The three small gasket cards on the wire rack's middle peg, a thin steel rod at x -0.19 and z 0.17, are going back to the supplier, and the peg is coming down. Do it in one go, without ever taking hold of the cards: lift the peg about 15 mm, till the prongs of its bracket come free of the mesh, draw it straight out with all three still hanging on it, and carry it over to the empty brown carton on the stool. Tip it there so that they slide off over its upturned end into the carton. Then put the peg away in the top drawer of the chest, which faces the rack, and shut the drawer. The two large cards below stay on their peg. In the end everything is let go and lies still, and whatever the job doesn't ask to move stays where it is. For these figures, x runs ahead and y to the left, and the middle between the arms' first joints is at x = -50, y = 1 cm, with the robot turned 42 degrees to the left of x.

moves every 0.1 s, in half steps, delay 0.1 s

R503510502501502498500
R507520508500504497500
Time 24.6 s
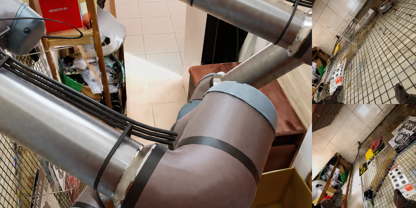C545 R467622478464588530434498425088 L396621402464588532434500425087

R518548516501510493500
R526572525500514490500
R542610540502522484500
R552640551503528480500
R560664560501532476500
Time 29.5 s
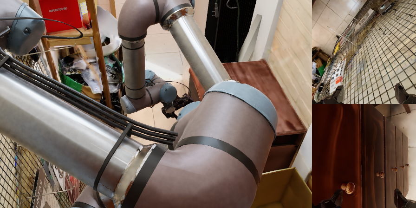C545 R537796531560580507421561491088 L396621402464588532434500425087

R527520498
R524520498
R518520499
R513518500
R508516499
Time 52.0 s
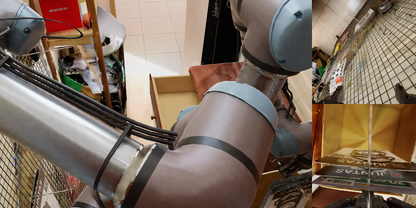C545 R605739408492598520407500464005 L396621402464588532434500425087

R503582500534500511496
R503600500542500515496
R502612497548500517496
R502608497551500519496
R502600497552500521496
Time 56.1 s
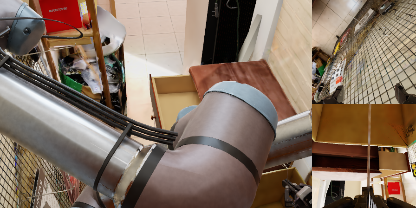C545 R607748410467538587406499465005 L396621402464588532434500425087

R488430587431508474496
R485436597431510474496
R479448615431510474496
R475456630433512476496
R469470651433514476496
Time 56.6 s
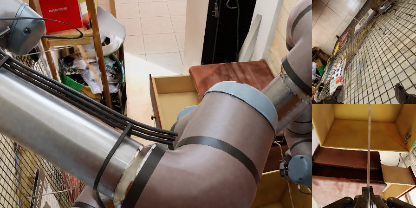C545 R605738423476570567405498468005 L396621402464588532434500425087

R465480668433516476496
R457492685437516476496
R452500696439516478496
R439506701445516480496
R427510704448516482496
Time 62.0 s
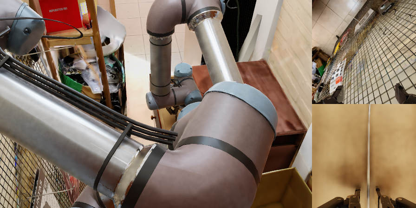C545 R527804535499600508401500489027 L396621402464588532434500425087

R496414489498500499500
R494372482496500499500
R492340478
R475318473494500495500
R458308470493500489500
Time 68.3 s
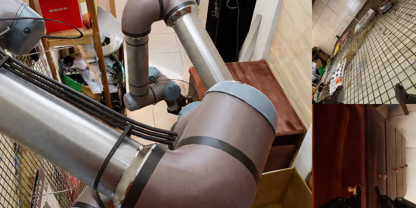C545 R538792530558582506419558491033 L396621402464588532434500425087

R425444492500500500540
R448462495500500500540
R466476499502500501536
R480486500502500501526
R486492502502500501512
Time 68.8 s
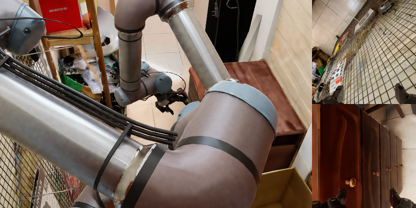C545 R528785529558582506419558491081 L396621402464588532434500425087

R492494501
R493496502
R494496501
R496498502
hold
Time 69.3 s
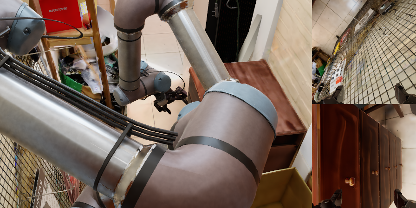C545 R527784529557582506419558491088 L396621402464588532434500425087

hold
hold
hold
hold
hold
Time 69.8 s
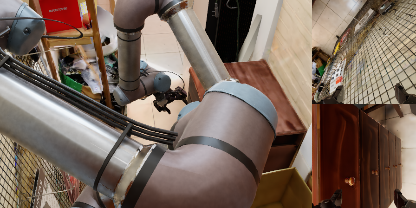C545 R527784529557582507419558491088 L396621402464588532434500425087

hold
hold
hold
hold
hold
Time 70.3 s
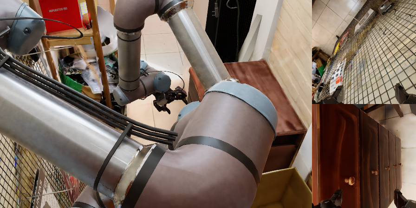C545 R527784530557582507419557491088 L396621402464588532434500425087

hold
hold
hold
hold
hold
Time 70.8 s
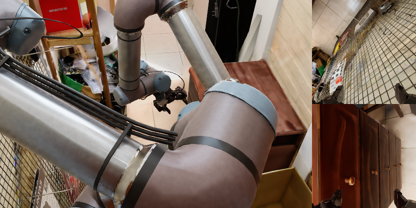C545 R527784530557582507419558491088 L396621402464588532434500425087

done
